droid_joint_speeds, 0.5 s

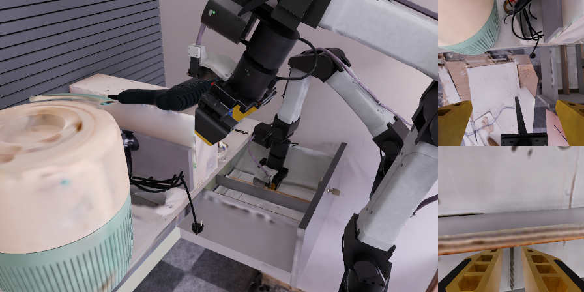R joints -10 142 64 -5 -10 -99, 366 -242 -176, 15 16 -98, 99 -3 15, 19. L joints 12 77 97 -84 7 13, 272 249 314, 46 -1 -89, -3 -100 0, 94. Camera 16 721 591, 42 -75 -51, -87 -49 0

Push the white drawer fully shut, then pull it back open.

[0.01, -0.33, -0.07, -0.21, 0.02, 0.13, 0.79, 0.00, 0.00, 0.00, 0.00, 0.00, 0.00, 0.00]
